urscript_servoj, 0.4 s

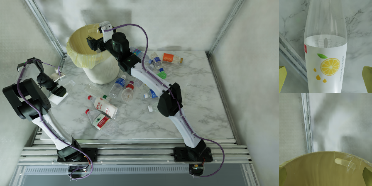R joints 46 141 142 5 1 1, 512 187 373, 72 68 10, 69 -73 -2, 93. L joints 30 117 94 -64 6 60, 365 484 79, 10 -6 -99, -53 -85 0, 93. Camera -110 -9 851, 51 -1 -86, -1 -100 1
servoj([0.8076, 2.4661, 2.4779, 0.0892, 0.0104, 0.0241]) # right
rq_move(1) # right
servoj([0.5176, 2.0363, 1.6488, -1.1113, 0.0987, 1.0459]) # left
rq_move(0) # left

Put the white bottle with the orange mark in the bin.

servoj([0.8178, 2.1513, 2.3217, -0.4512, 0.1905, 0.3429]) # right
rq_move(0) # right
servoj([0.5233, 2.0917, 1.5060, -0.9109, 0.1012, 1.0679]) # left
